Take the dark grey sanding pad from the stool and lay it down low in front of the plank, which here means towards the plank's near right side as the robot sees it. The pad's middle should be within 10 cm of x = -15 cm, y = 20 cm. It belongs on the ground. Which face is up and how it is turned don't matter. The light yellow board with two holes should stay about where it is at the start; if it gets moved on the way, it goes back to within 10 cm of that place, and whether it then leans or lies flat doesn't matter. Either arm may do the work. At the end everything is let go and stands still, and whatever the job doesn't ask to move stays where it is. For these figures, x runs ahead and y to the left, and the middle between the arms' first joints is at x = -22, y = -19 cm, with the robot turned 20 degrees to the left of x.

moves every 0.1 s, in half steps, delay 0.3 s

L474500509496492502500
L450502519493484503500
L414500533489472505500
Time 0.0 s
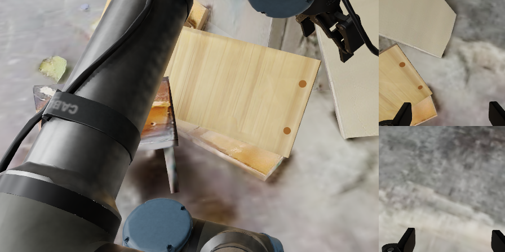C543 R655590241542588523551498414088 L560591397541588524549501413088

L399500540488468506500
L384500544485462507500
L380502543485462507500
L377502541485460507500
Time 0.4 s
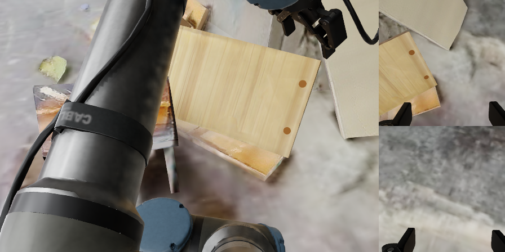C543 R655590241542588523551498414088 L550591401537590524559498419088

L375502540484460509500
L374504534483460507500
L372504533483460507500
L372506526485460507500
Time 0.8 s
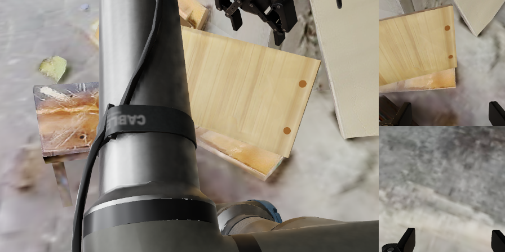C543 R655590241542588523551498414088 L528592408527593523577494436088

L372508523484460509500
L371508518484460509500
L370508515483460507500
L369510509485460507500
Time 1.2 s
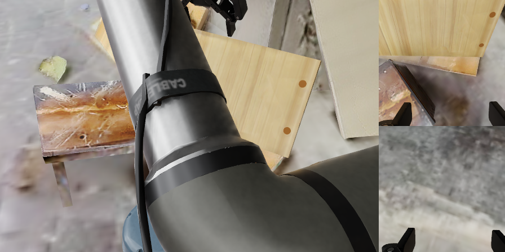C543 R655590241542588523551498414088 L505593414517597519590492458088

L369512507484460506500
L375512501485462507500
L379510499485462507500
L392510494487466508500
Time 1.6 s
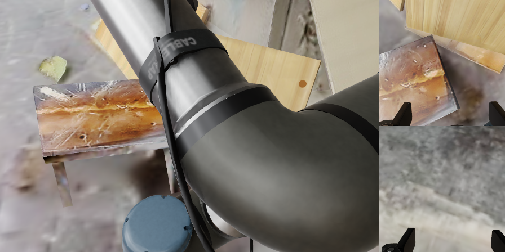C543 R655590241542588523551498414088 L479595416508599511599494486088

L403508496488470506500
L423508495489478505500
L433506498492480504500
L462502498496488502500
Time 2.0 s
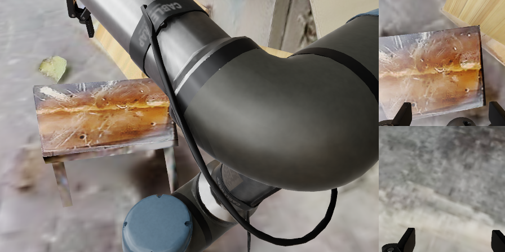C543 R655590241542588523551498414088 L461597416502600504600497506088

L483500500
hold
hold
hold
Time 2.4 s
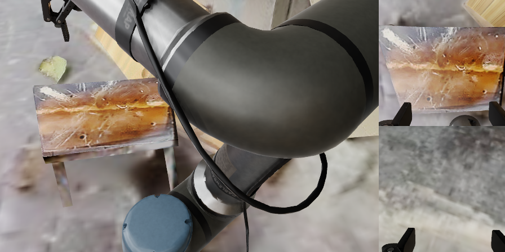C543 R655590241542588523551498414088 L451599415500600500599500517088

L504522498
L509546494
L516580487
L519594486
L519610486
L518614488
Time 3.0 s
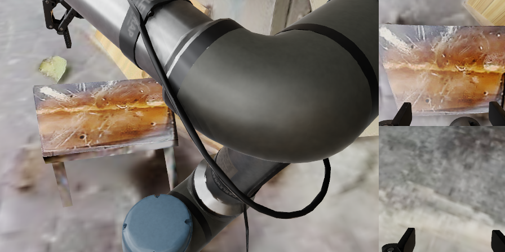C543 R655590241542588523551498414088 L452604415500600500599500517088

L514608490
L512600494
L507584497
L504576498
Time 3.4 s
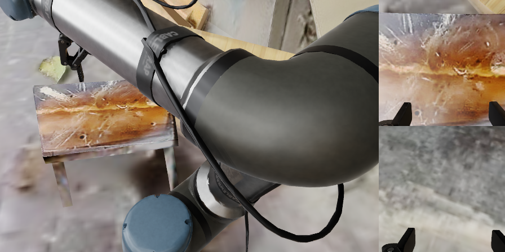C543 R655590241542588523551498414088 L455623412500600500599500517088

L501558498
L501550498
L500526500
L500512500
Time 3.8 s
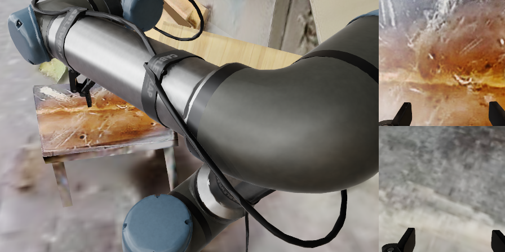C543 R655590241542588523551498414088 L456638411500600500599500517088

hold
hold
L500502500
L500504500
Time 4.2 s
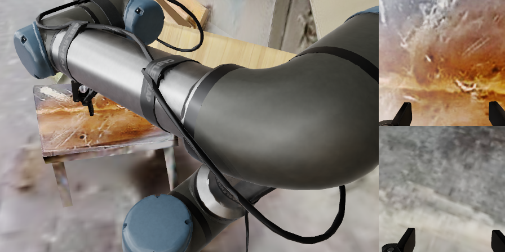C543 R655590241542588523551498414088 L456643411500600500599500517088

L500506500
L500506500
L500506500
L500508500
L500508500
L500506500
L500506500
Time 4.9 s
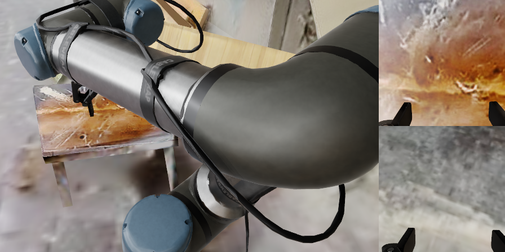C543 R655590241542588523551498414088 L456643411500600500599500517088

L501508498
L501508498
L501506498
L500506500
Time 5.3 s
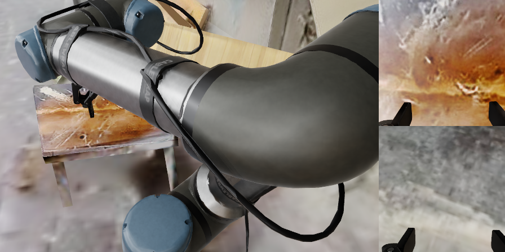C543 R655590241542588523551498414088 L456645411500600500599500517088

L502506501
L502506501
L500506500
L500506500
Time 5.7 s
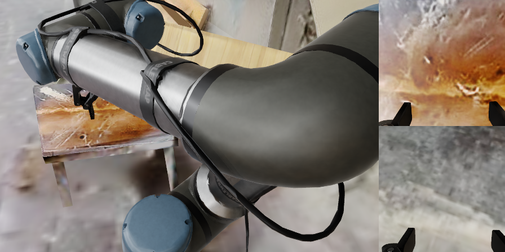C543 R655590241542588523551498414088 L456645411500600500599500517088

L500506500
L501508498
L501508498
L501506498
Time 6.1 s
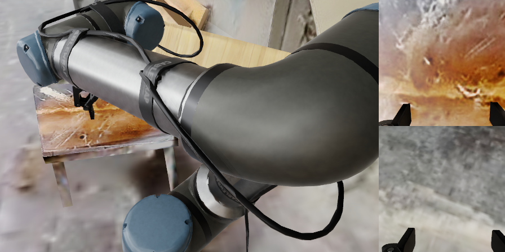C543 R655590241542588523551498414088 L456646411500600500599500517088

L500504500
hold
L500504500
hold
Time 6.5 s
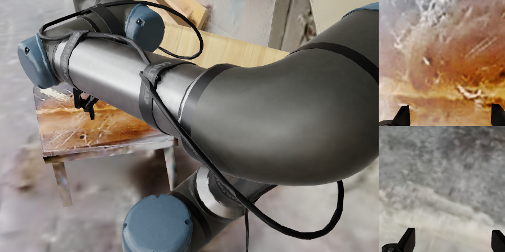C543 R655590241542588523551498414088 L456647411500600500599500517088

L502504501
L502504501
L500504500
L500504500
hold
L500504500
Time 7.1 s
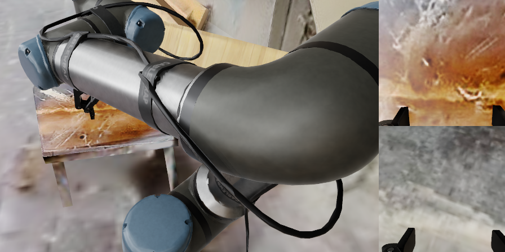C543 R655590241542588523551498414088 L456648411500600500599500517088

L500504500
L500504500
L500504500
L501504498
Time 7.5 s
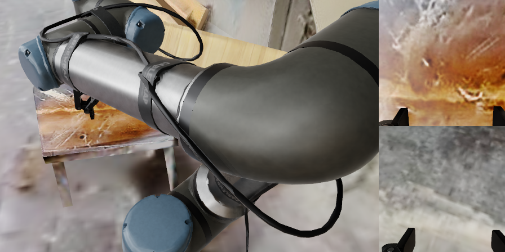C543 R655590241542588523551498414088 L456648411500600500599500517088

L500504500
L500502500
L500502500
L502502501
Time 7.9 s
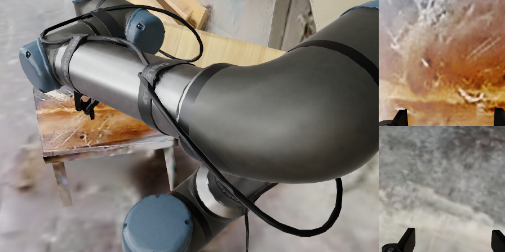C543 R655590241542588523551498414088 L456649411500600500599500517088

L500504500
hold
L500504500
hold
L500504500
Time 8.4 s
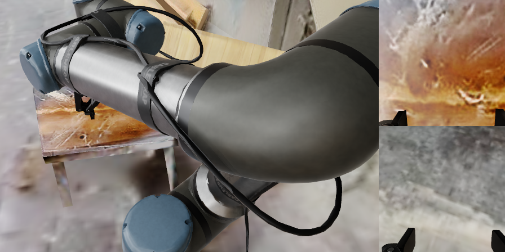C543 R655590241542588523551498414088 L456649411500600500599500517088

hold
L501504498
L500504500
L500504500
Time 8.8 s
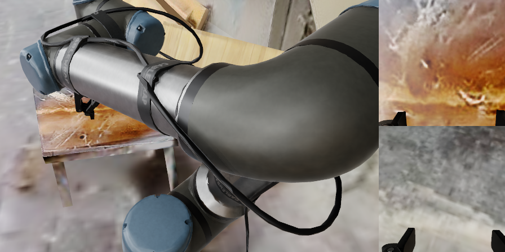C543 R655590241542588523551498414088 L456650411500600500599500517088

L500502500
L501504498
hold
L500504500
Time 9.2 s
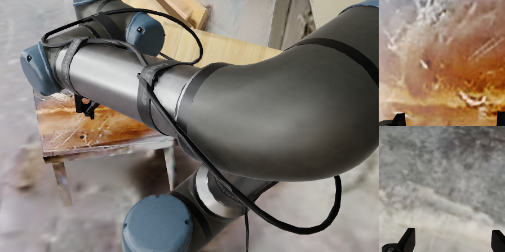C543 R655590241542588523551498414088 L456650411500600500599500517088

hold
L500504500
L500500500
hold
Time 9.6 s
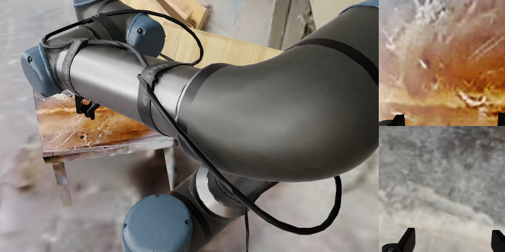C543 R655590241542588523551498414088 L456651411500600500599500517088

L500498500
hold
L500494500
L500488500
L538490519
L576494541
L568500535
L527500517
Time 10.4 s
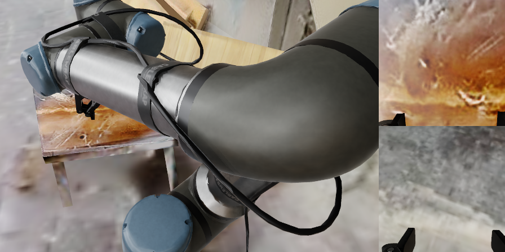C543 R655590241542588523551498414088 L457650411500600500599500517088

L499504502
L499506502
L500506500
hold
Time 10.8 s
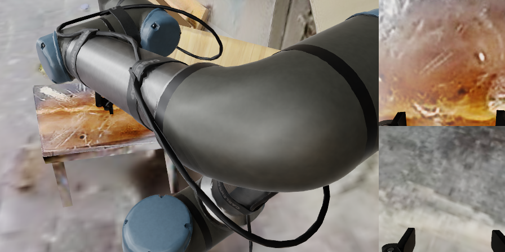C543 R655590241542588523551498414088 L466650416500600500599500517088

hold
hold
hold
L500502500
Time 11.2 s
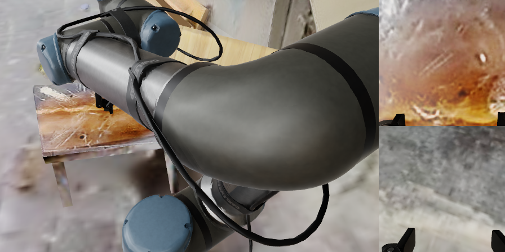C543 R655590241542588523551498414088 L466651416500600500599500517088

hold
L500504500
hold
hold
L500500500
hold
L500498500
L500496500
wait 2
L500494500
L500490500
L462490505
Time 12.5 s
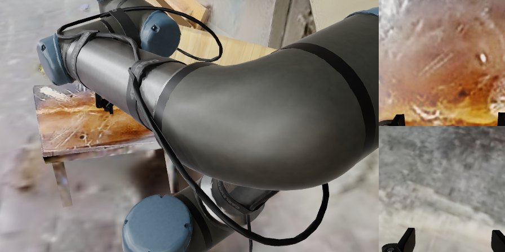C543 R655590241542588523551498414088 L466651416500600500599500517088

L425494509
L398498514
L398498514
L434500510
L471502504
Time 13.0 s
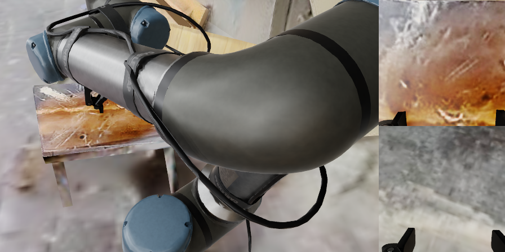C543 R655590241542588523551498414088 L456650417500600500599500517088

L500504500
L500508500
L500506500
hold
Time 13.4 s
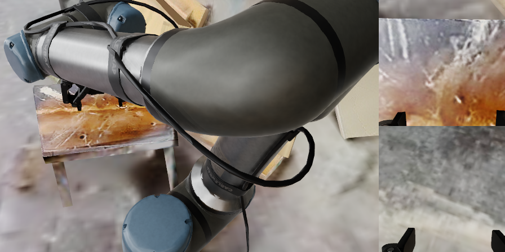C543 R655590241542588523551498414088 L447650419500600500599500517088

hold
hold
hold
L500502500
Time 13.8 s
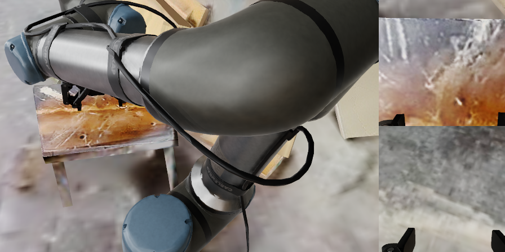C543 R655590241542588523551498414088 L447651419500600500599500517088

L500504500
hold
L500500500
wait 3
L500494500
L500488500
L527490489500478500500
L550494481500454500500
L571498471500438500500
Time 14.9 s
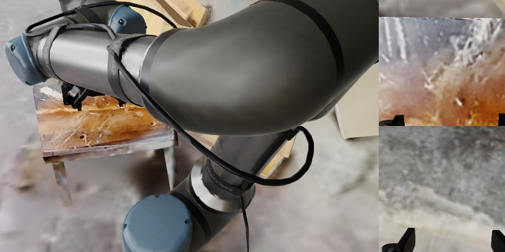C543 R655590241542588523551498414088 L448651419500600500599500517088

L570498473500438500500
L547502481500460500500
L522506493500482500500
L503508499
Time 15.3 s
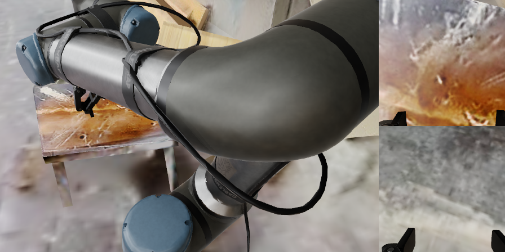C543 R655590241542588523551498414088 L456650415500600500590500543088

L499506502
L500504500
hold
hold
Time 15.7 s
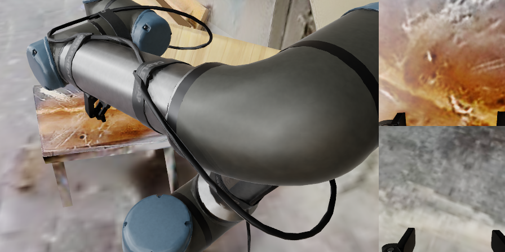C543 R655590241542588523551498414088 L460650413500600500584500554088

hold
hold
hold
L499500502
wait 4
L499494502
L500490500
L505490511
L510494521
L509500518
L504504508
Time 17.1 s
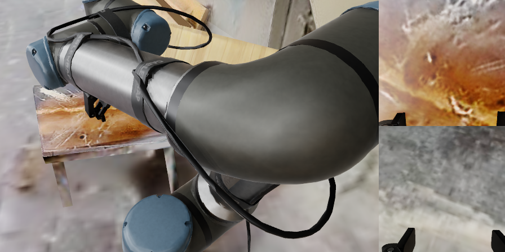C543 R655590241542588523551498414088 L460650414500600500584500554088

L500506500
L500508500
L500506500
hold
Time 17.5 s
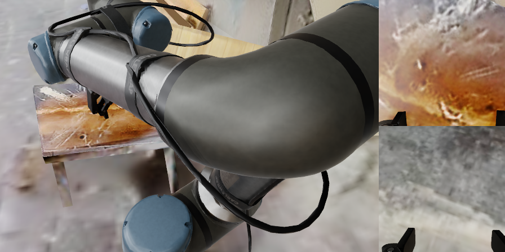C543 R655590241542588523551498414088 L461650416500600500584500554088

hold
hold
L503502499
L504502498
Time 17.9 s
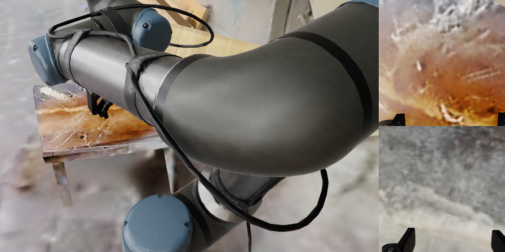C543 R655590241542588523551498414088 L461651416500600500584500554088

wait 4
L500494500
L501490498
L499490497500478500500
L496494495500458500500
L495496494500440500500
L496498492500440500500
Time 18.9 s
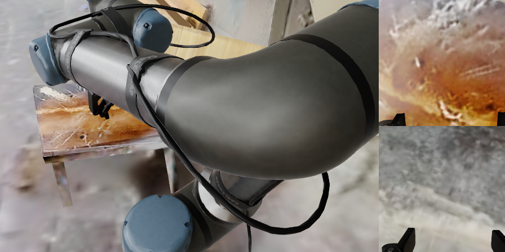C543 R655590241542588523551498414088 L462650416500600500583500555088

L496500495500462500500
L498504496500484500500
L500506500
L500508500
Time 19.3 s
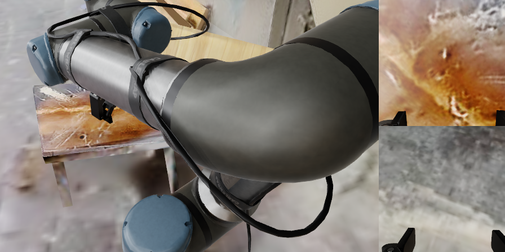C543 R655590241542588523551498414088 L461650415500600500562500579088

L500504500
hold
hold
hold
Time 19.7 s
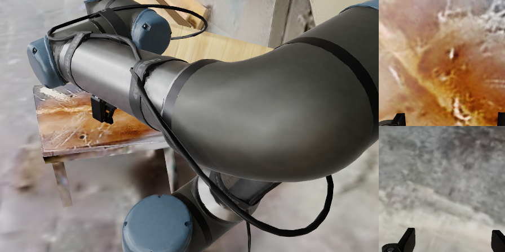C543 R655590241542588523551498414088 L461651415500600500559500581088

L498502499
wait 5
L498496499
L500490500
L503490507
L504492515
L505498513
L502500508
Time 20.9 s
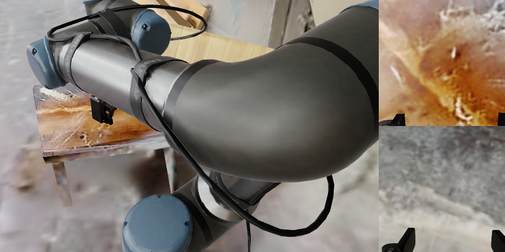C543 R655590241542588523551498414088 L461650414500600500559500581088

L501504503
L499506502
L500504500
hold
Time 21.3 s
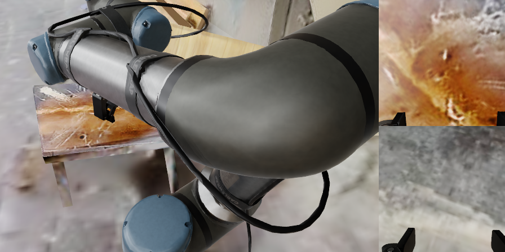C543 R655590241542588523551498414088 L462650416500600500559500581088

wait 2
L500494500
L500490500
L499490512
L497494525
L498500523
